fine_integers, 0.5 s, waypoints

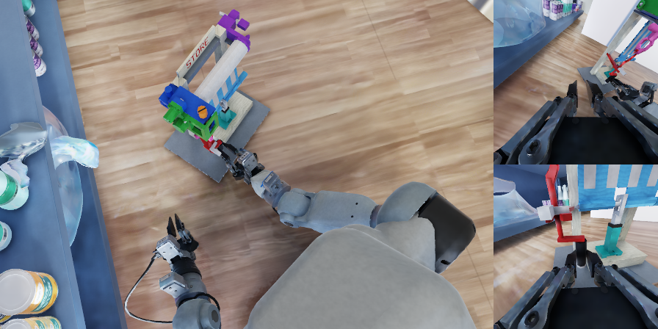R 473 -218 99, 97 0 -24, 0 -100 0, 19. L 396 27 197, 78 -42 -46, -27 -90 35, 17. Camera 116 44 1433, 19 -20 -96, -72 -69 0
47288,-21798,9942,-24751,-31,-19348,1928,39623,2701,19740,23522,-1015,12942,1664

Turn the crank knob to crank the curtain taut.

49593,-20984,9886,-24748,-8,-19368,0,39622,2677,19744,23529,-1007,12924,1622
